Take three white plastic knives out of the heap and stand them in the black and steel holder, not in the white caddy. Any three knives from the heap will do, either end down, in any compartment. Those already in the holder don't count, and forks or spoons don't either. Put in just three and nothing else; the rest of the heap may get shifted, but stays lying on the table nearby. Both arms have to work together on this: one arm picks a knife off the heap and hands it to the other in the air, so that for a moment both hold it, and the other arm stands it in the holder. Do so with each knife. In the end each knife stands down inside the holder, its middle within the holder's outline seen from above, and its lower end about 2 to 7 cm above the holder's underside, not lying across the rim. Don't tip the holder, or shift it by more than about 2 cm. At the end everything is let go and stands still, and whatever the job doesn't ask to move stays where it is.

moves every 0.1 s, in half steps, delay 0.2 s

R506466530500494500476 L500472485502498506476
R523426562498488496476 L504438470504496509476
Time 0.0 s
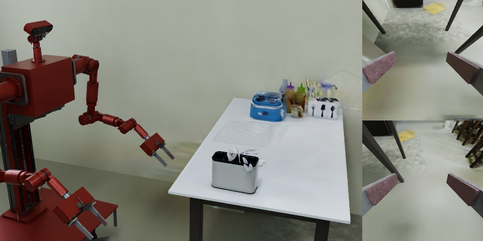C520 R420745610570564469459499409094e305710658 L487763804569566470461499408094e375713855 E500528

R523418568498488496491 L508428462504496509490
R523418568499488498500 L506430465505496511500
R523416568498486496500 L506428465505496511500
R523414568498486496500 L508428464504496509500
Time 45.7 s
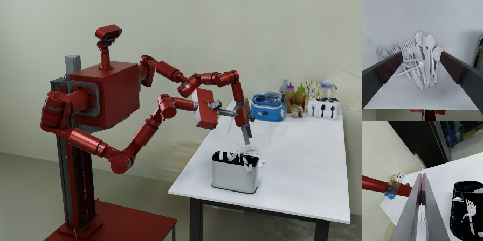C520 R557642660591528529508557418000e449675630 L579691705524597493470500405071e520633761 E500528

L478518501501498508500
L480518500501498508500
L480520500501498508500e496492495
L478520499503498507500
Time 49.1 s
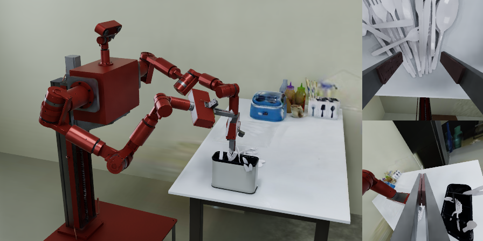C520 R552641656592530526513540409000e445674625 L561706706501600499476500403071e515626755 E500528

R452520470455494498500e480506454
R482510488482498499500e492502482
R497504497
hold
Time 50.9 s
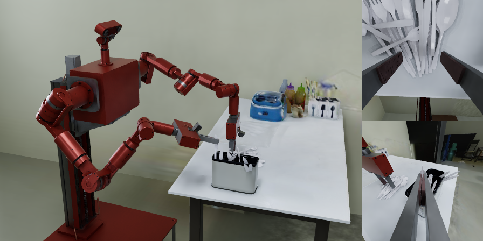C520 R538667647593532520520504402000e424692615 L561706706501600499476500403071e515626755 E500528

R498516496
R498514496
R499510498
R499510498502500499500
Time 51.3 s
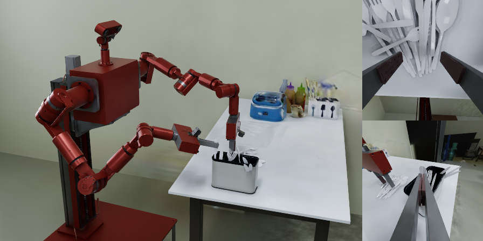C520 R538670646593530521520506402000e421694615 L561706706501600499476500403071e515626755 E500528

R499510498
R499512498
R499506498
hold
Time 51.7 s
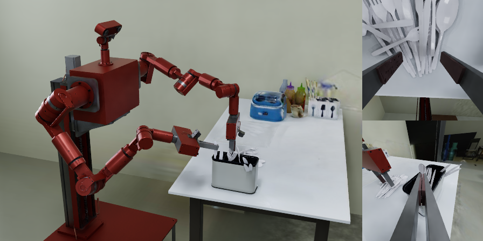C520 R538672646593530521520507402000e419695615 L561706706501600499476500403071e515626755 E500528

hold
hold
R500502500502500499514 L500504500500500500474
R500502500502500499513 L499508503500500500474
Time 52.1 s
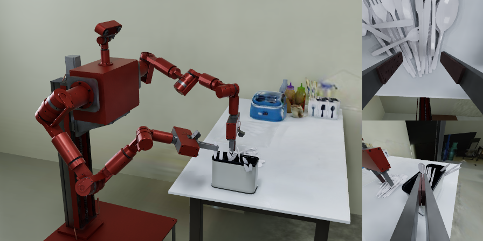C520 R538673646593530521520507402000e419695615 L561706706501600499476500403071e515627755 E500528

R500502500500500500505 L499510503500500500488
L499510503
L499510503
L499510503e522536525
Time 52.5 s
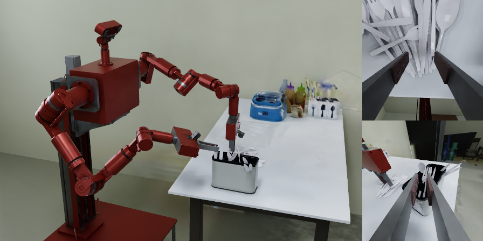C520 R538673646593529521520508402014e418695615 L560707705500600499475499403046e516628756 E500528

L500510504e519532524
L500512504e513522516
L499512503
L498508501
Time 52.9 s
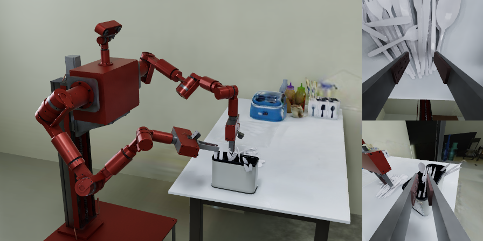C520 R538673646593529521520508402014e418695615 L561709706501600499475499403046e518632759 E500528

hold
hold
hold
hold
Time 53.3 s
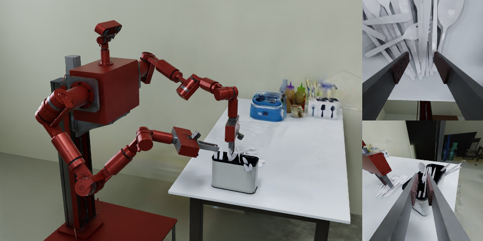C520 R538673646593529521520508402014e419695615 L560710706501600499475499403046e518634759 E500528

R500468500
R501434502
R513434514514502503526
R521450532527504506526
R526456539531504506511
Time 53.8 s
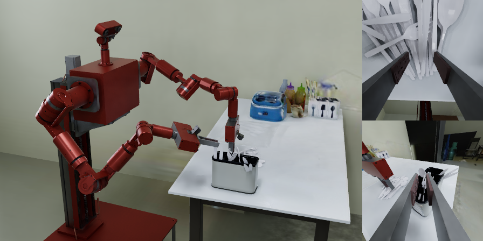C520 R538666646593530521519510402021e423692616 L560710706501600499475499403046e518634759 E500528

R528460545534504507500
R529460546534504509500
R527460547534504509500
R526462545536504508500
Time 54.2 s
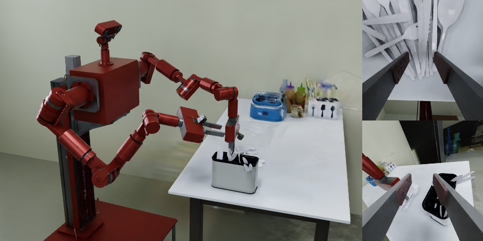C520 R544656655592530525514535407040e433687624 L560710706501600499475499403046e518634759 E500528

R528462545536504508500
R516478526519502505500
R503494507e504496494
Re502500488
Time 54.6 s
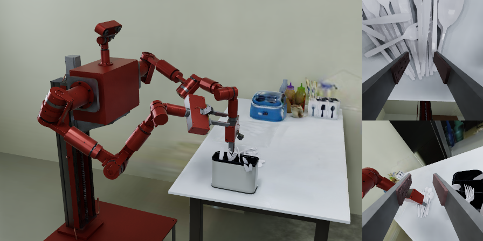C520 R550647665591528531509558419040e441681633 L560710706501600499475499403046e518634759 E500528

hold
hold
hold
L501504502499500498468
